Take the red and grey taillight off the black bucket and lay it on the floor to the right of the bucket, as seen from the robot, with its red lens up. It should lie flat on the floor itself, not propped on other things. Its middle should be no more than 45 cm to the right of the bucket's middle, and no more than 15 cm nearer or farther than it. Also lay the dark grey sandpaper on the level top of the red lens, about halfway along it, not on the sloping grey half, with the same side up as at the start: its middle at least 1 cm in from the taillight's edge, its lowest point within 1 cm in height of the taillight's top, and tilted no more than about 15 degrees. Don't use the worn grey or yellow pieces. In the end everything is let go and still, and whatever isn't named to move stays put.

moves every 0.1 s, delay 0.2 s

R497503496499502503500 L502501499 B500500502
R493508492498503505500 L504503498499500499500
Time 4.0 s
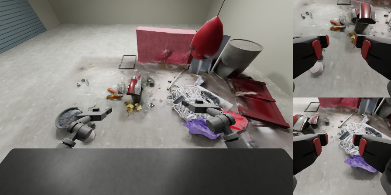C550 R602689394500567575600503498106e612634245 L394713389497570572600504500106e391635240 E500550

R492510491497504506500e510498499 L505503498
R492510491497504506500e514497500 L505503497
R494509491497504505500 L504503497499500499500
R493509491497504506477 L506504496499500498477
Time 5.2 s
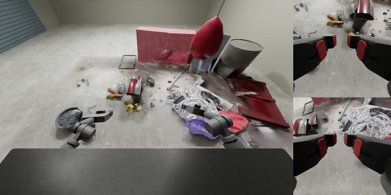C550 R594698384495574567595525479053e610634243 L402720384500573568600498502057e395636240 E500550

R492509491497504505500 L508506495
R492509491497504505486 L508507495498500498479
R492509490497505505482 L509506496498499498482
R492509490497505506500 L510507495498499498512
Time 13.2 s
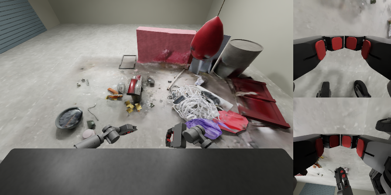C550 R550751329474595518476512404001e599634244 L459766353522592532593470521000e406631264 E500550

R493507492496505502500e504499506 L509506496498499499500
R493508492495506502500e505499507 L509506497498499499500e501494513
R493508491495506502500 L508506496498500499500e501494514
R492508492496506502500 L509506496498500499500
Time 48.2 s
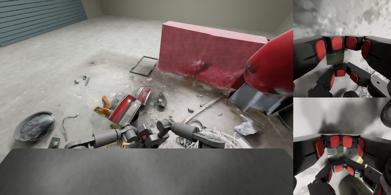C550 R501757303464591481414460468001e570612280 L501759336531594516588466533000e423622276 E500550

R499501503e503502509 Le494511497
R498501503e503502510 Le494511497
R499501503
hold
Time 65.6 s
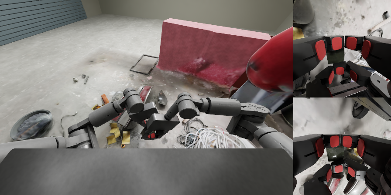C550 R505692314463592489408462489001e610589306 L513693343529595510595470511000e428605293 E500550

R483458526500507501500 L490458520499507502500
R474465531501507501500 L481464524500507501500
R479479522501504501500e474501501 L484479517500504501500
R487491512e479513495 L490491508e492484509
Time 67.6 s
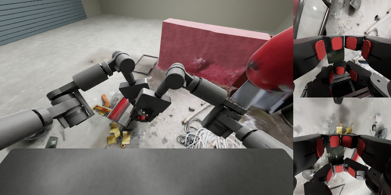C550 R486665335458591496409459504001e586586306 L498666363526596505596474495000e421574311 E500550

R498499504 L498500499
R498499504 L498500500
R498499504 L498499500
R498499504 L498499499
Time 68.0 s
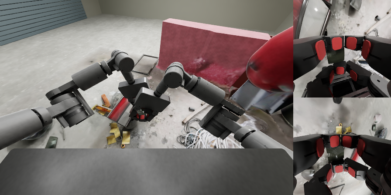C550 R485665336458591496409459504001e584586306 L497666364526596505596474495000e420573312 E500550

R498499504 L498500499
R498499504 L498500500
R498499504 L498500500
R498498505 L498499499
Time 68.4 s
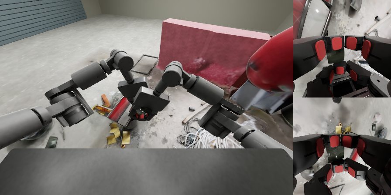C550 R484664337458591496409459504001e583585306 L496665365526596505596474495000e420573312 E500550

R498499504 L498499499
R499499503
L500501497
L500501497
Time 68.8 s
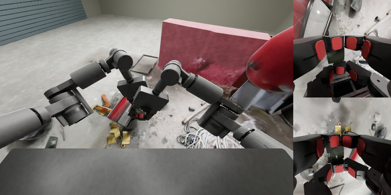C550 R483664338458591496409459504001e582584306 L495665366526596505596474495000e420572312 E500550

R501500502 L500501498
R501501502 L500501498
R500501502 L500501497
L501501497
R501500502 L500501498
R501500502 L500500498 B504504499
R501500502 L501500497 B507508498
R501500502 L500501497 B510512498
R500500503 L500501498 B512515498
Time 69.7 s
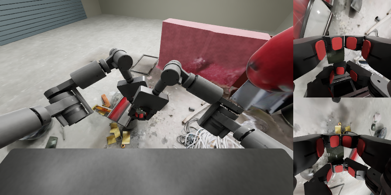C550 R483663338458591496409458504001e582584306 L495665365526596505596474495000e420572312 E500550

R500500503 L500501498 B512516498
R501500502 L500501497 B512516497
L500500497 B512516497
R500501502 L500501498 B512515497
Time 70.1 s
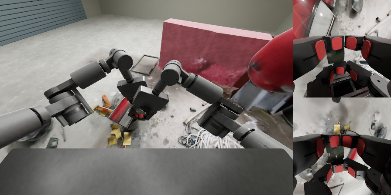C550 R483663338458591496409459504001e582584306 L495665366526596505596474495000e420572312 E500550

R500501502 L500501497 B512515497
R501500502 L500501497 B512515497
R501500502 L500501498 B512515497
R501500502 L500501498 B513515497
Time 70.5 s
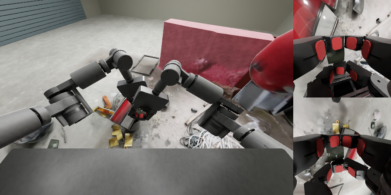C550 R483663338458591496409458504001e582584306 L495665365526596505596474495000e420572312 E500550

R501500502 L501500497 B513516497
R500501502 L501500497 B513516497
R500501503 L500501498 B512516497
R501500502 L500501498 B512516497
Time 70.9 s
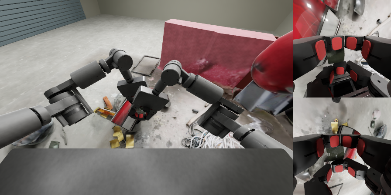C550 R483663338458591496409458504001e582584306 L495665365526596505596474495000e420572312 E500550

R501500502 L500501498 B512515497
R501500503 L500501497 B512515497
R500500502 L501500497 B513515497
R500500502 L500501498 B513515497
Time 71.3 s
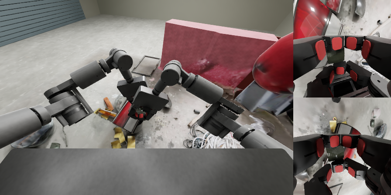C550 R483663338458591496409458504001e582584306 L495665365526596505596474495000e420572312 E500550

R501500502 L500501498 B513516497
R501501502 L501500497 B512516497
R501500502 L501500497 B512516497
R500500502 L500501498 B512516497
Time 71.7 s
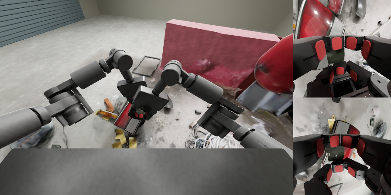C550 R483663338458591496409458504001e582584306 L495665365526596505596474495000e420572312 E500550

R500501502 L500501498 B512515497
R501500503 L500501497 B512515497
R501500503 L500501498 B512515496
R500500502 L500501498 B513515497
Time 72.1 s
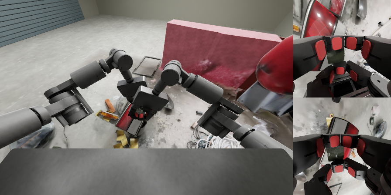C550 R483664338458591496409458504001e582584306 L495665365526596505596474495000e420572312 E500550

R500500502 L501500497 B513516497
R501500502 L501500497 B513516497
R501500502 L500501498 B512516497
R500500502 L500501498 B512516497
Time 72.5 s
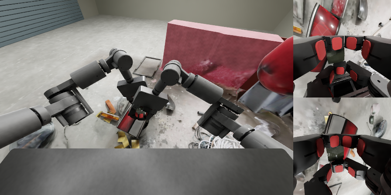C550 R483663338458591496409459504001e582584306 L495665365526596505596474495000e420572312 E500550

R501501502 L500500497 B512515497
R501501503 L500501497 B512515497
R500500502 L500501498 B512515497
R500500502 L500501498 B512515496
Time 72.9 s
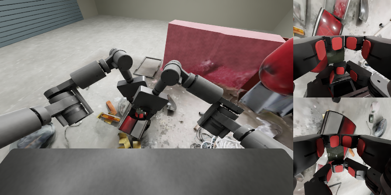C550 R483664338458591496409458504001e582584306 L495665365526596505596474495000e420572312 E500550

R501500503 L501501498 B513515496
R501500502 L501500497 B513516497
R501500502 L500500497 B513516497
R500500502 L500501498 B512516497
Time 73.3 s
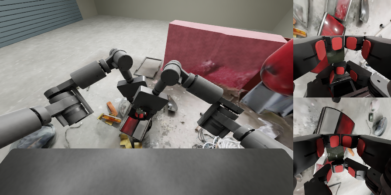C550 R483664338458591496409459504001e582584306 L495665365526596505596474495000e420572312 E500550

R500500502 L500501497 B512516497
R501500502 L500500497 B512515497
R501500502 L500501498 B512515497
R500500502 L500501498 B512515497
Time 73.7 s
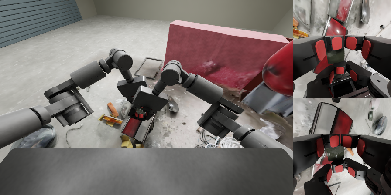C550 R483663338458591496409459504001e582584306 L495665365526596505596474495000e420572312 E500550

R501501502 L501501498 B510512498
R501501502 L501501497 B507508498
R500500503 L500501497 B504504499
R500500503 L500500498
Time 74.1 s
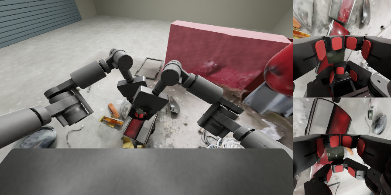C550 R483663338458591496409459504001e582584306 L495665365526596505596474495000e420572312 E500550

R501500502 L500501498
R501500502 L500501497
R500500502 L500500497
R500500502 L500501498
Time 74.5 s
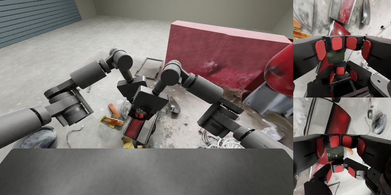C550 R483663338458591496409458504001e582584306 L495665365526596505596474495000e420572312 E500550

R501500502 L500501498
R501500502 L501500497
R501502503 L501502497
R501503503 L500503498
R501503503 L500504498
R501504503 L501504498
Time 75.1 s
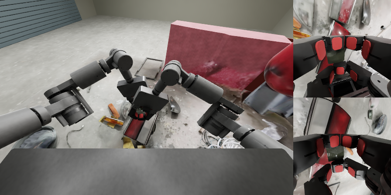C550 R483664338458591496409458504001e582584306 L495665365526596505596474495000e420572312 E500550

R501504503 L501504499
R501503503 L501504498
R500503503 L501504498
R500503502 L501503498
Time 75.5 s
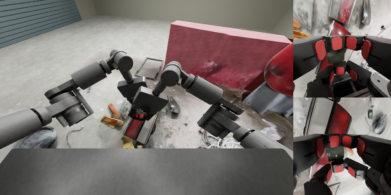C550 R483665338458591496409458504001e582585306 L495666366526596505596474495000e420572312 E500550

R501502503 L501503498
R501503503 L501504498
R500504502 L501504498
R500503502 L500504498
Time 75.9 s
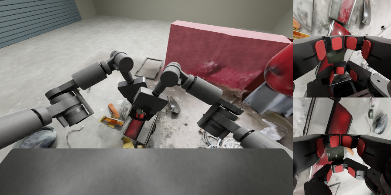C550 R483666338458591496409458504001e582585305 L496668366526596505596474495000e420573312 E500550

R501503503 L500503498
R501503503 L501504498
R501504503 L501504499
R501504503 L501504498
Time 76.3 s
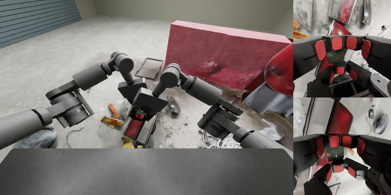C550 R483668338458591496409458504001e582586305 L496669366526596505596474495000e420573312 E500550

R501503503 L500504498
R500503502 L501503498
R500503503 L501503498
R501503503 L500504498
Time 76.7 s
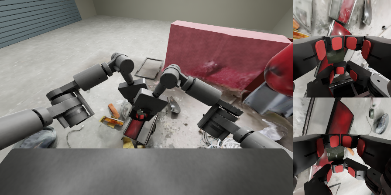C550 R483669339458591496409458504001e582587305 L496670366526596505596474495000e421574311 E500550

R501503502 L501504498
R500504502 L501504498
R500504503 L501504498
R501503503 L500504498
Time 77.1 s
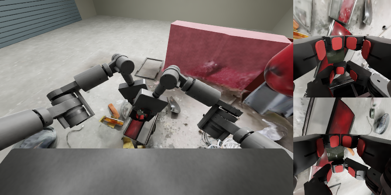C550 R483670339458591496409458504001e582587305 L496672366526596505596474495000e421574311 E500550

R501502502 L500503498
R500503502 L501503498
R500503502 L500504497
R501503502 L500504497
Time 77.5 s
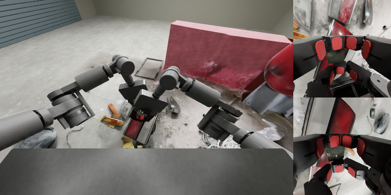C550 R483671339458591496409458504001e582588304 L496673367526596505596474495000e421575311 E500550

R501503502 L500503498
R500503503 L501503498
R500503502 L501503497
R500502502 L500503497
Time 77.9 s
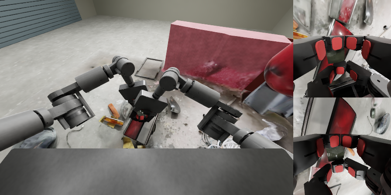C550 R483673339458591496409458504001e583588304 L496674367526596505596474495000e421575311 E500550

R500502502 L500503498
R501502503 L500503498
R501502503 L501502497
R500502502 L501502498
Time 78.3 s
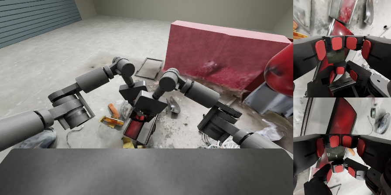C550 R483674339458591496409459504001e582589304 L496675367526596505596474495000e421576311 E500550

R500502502 L500503498
R500502502 L500502498
R500501502 L501501497
R501500503 L501501497
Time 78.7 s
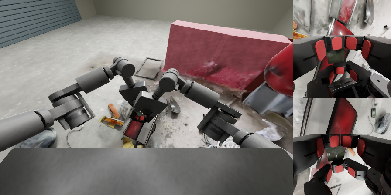C550 R483674339458591496409458504001e582589304 L496676367526596505596474495000e421576311 E500550

R501500503 L500501498
L500501498
L500501497
R500501502 L500501497
L500501498
R501500502 L500501498
R501500502 L501500497
R500500502 L501500497
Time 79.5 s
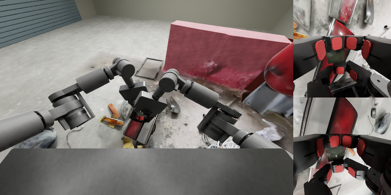C550 R483675339458591496409458504001e582589304 L496676367526596505596474495000e421576311 E500550

R500500502 L500501498
R500500498 L500501502
R500499494 L501500506
R501498491 L501497509
R500496489 L502495511
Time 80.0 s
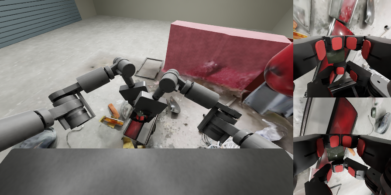C550 R483674339458591497409458504001e583590304 L496676367526596504597474496000e423574311 E500550

R500481489 L502479510
R500465491 L502463509e508460502
R506475495502497500500 L497473505502507501500e503470502
R512491496504494499500 L492488501502512501500
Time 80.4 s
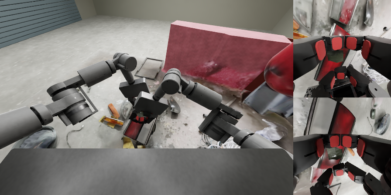C550 R484669335459591497409459504001e584590304 L496671370526597503597474496000e427566311 E500550

R512497496504494499500 L490496498502512501500
R512497497504494500500 L490496498502512501500e489507503
R512496497504493500500e506508498 L488495499502512501500
R512497497503493499500e503507497 L489495499503511501500
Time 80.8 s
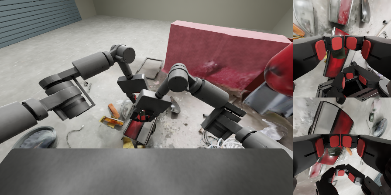C550 R487663333459591499409459495001e587589305 L493664371525597503595476480000e426559312 E500550

R512497497504494499500 L489496499503512501500
R513496496504493499500 L488497498502513501500e493500502
R512497497504494499500 L489496498502511501500
R511497497504494499500 L490495498502511501500
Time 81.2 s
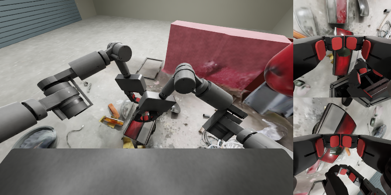C550 R492661332460592500410460483001e590591305 L489663370524597502590478462000e422561313 E500550

R513496496504493499500 L489495498502513501500
R512497496504493500500e504508496 L489496498502512501500
R512497497504493500526e502509496 L489496498502512501526
R513497497504493499526 L489497497502513501526
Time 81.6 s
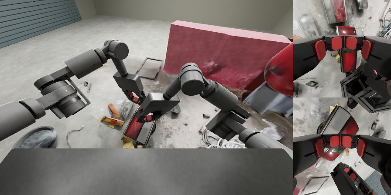C550 R498659330461592502412463472001e594592305 L484661369523597500582481446000e420561314 E500550

R511497496503494499524 L490497497502511500524
R512498497503494499522 L489497497502511500523
R513498497504493499525 L488498495502513501528
R513498497504493499505e502508496 L489499496502512501505
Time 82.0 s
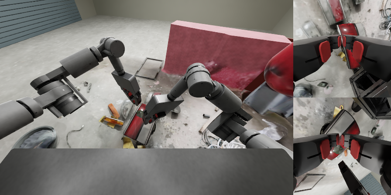C550 R503658329462592503415466460050e597594304 L480658368522597499569484430049e415561314 E500550

R512498498504493499537e500509495 L490499495502512501531
R513499498504493499526 L489499494502513501524
R513500498503494499505 L490500494502512500506e493511500
R513500498503494499532 L490501494502511500528e493513499
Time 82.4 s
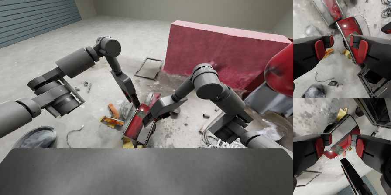C550 R508657328462593504419469450078e599596303 L476658366521598498556487419078e412563315 E500550

R513501498504493499524 L489503493502512501525
R513501499504493499506e501509495 L490503493501512501506
R513502499504493498500e500510494 L492503493501512500500
R513503499504493498500 L492504492502513500500
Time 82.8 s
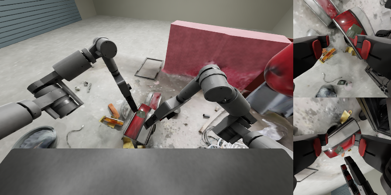C550 R513657327463593506424474441106e602597302 L472658364520598497541489409106e408567315 E500550

R512503500503494499500 L492504492502512500500
R513504501503494499500 L492506492501512500500
R513505501504493499500e504510493 L493508492501513500500e498513498
R512506500503493499500e501511493 L494507493502511501500e499513497
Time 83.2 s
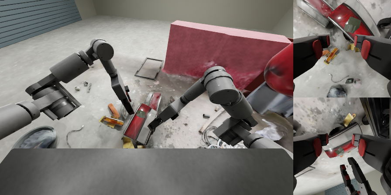C550 R519658328464593507430479432106e604600300 L469660361520598496523492403106e404570315 E500550

R510508500503493498500 L495509494502511501500
R509509500504493498500 L496511495501513500500
R509509501503494499500 L496511496501512500500
R507510501503493499500 L498511496502512500500
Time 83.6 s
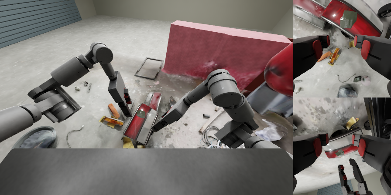C550 R523660327466594508438484424106e607603298 L467663358518598495504494400106e403574314 E500550

R506512501504492499500 L499512496502513500500
R505512501504494499500e502511491 L498511497501512500500
R504512501503494498500e499510491 L499511498501512500500
R502514500503493498500 L500512498501513500500e506509497
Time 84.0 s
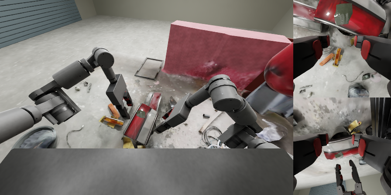C550 R526665328466594510446489417106e610606296 L466668356517598494486496401106e402576314 E500550

R501513501503493499500 L500511499501511500500e506510497
R501513500503493499500 L501511499502511500500
R500513501504493498500 L501512499502513499500
R499513500504494498500 L501512499501512499500
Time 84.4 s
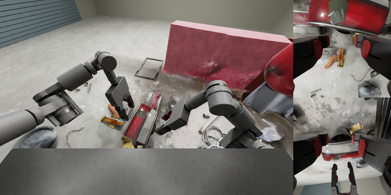C550 R527670328467594511455494411106e611609293 L465672355516598492468498405106e404578313 E500550

R498513500502496499500 L502511499500507500500
R499514501 L501512499
R499513501e498509492 L501512499500502500500
R499512500500499500500e497509491 L501511499
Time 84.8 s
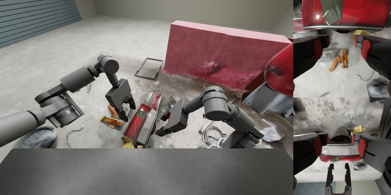C550 R526675328468594512461499408106e612611291 L466677355515598491455499410106e405579312 E500550

R498511500 L501510500501501500500
R499509500 L501509500
R499508500501499500500 L500508499500502500500
R499508501 L500507499
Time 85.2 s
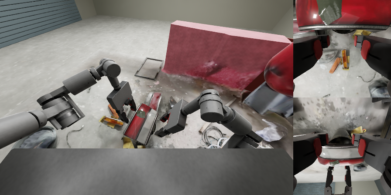C550 R526680329468594512462499407106e612613288 L467682355515598492454500411106e406581312 E500550

R500505501 L501504500
R500505500 L501504500
R499506500 L500505500
R499506500 L500505500
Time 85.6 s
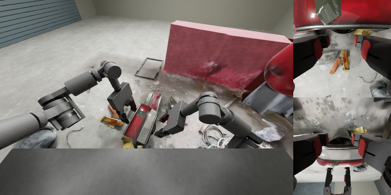C550 R526683329468594513463500407106e613614287 L467684355515598491452500412106e406582311 E500550

R500505500 L500505500
R500505500 L500504499
R499504500 L501504499
R500504500 L500504500
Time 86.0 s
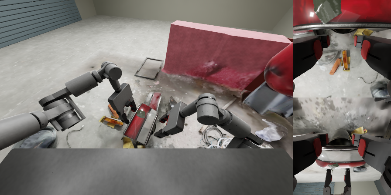C550 R525685329468594513463500407106e613615286 L467686354515598491452500412106e407583311 E500550

R500504500 L500503500
R500504500 L500503500
R500503500e496504497 L500503500
R499503500e496504497 L500503500
